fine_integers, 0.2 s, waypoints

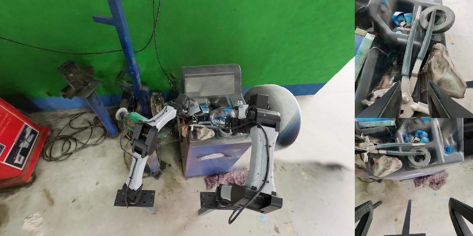R 272 -277 1110, 47 0 -88, -1 -100 0, 98. L 436 -111 946, 12 -73 -67, -98 -21 6, 35. Camera -120 -1 1676, 62 1 -79, 3 -100 0
27186,-27694,110997,30472,-130,7610,9820,43558,-11095,94605,19355,-15152,8009,3520

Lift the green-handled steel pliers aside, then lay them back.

27187,-27693,111000,30472,-130,7612,9820,44254,-14351,94634,17992,-15825,8250,3338
